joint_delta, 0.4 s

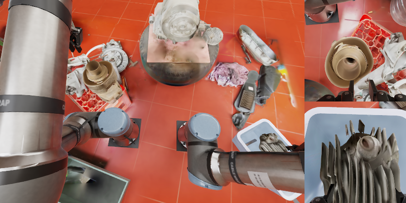R joints -181 -125 -113 -50 113 -128, -35 -653 -82, 40 27 -88, 55 -83 0, 82. L joints 96 -122 108 -75 -90 -170, 239 335 357, 0 0 -100, 9 100 0, 26. Camera -144 -6 737, 41 6 -91, 7 -100 -4

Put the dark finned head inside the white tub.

R483354522623499497459 L500500500500500500499
